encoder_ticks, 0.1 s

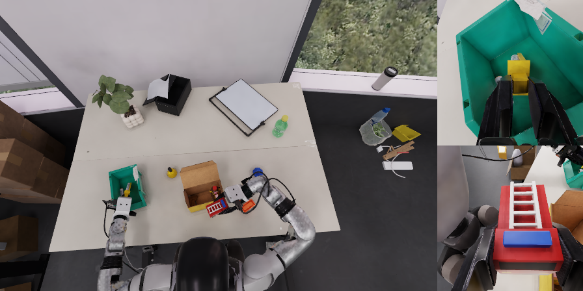R joints -69 -69 55 -7 63 10 77, 209 -35 202, -37 83 -42, 92 40 -3, 40. L joints 16 56 17 -11 -32 23 -7, 282 352 70, 85 14 -51, -8 -92 -39, 15. Camera 69 -32 1002, 43 -1 -90, -2 -100 0
1262,1259,2671,1972,2761,2157,2927,40,2226,2688,2246,1922,1685,2311,1971,15

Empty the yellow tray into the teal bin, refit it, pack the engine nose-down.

1262,1259,2671,1972,2761,2157,2927,0,2162,2573,2364,1916,1444,2475,2032,0
